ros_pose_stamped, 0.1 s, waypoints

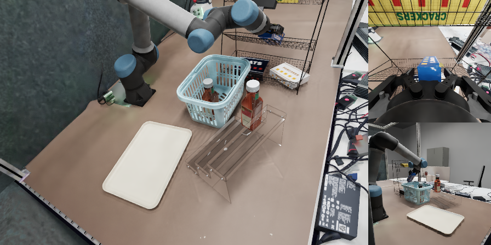R 600 312 259, 11 78 -61, 99 -14 -1, 85. Camera 800 -594 724, -46 51 -73, 85 48 -20
pose: {position: {x: 0.6001, y: 0.3123, z: 0.2593}, orientation: {x: -0.680, y: -0.587, z: -0.330, w: 0.290}}
gripper: {position: 0.0848}

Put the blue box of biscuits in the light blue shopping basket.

pose: {position: {x: 0.6004, y: 0.3080, z: 0.2641}, orientation: {x: -0.679, y: -0.587, z: -0.331, w: 0.290}}
gripper: {position: 0.0450}
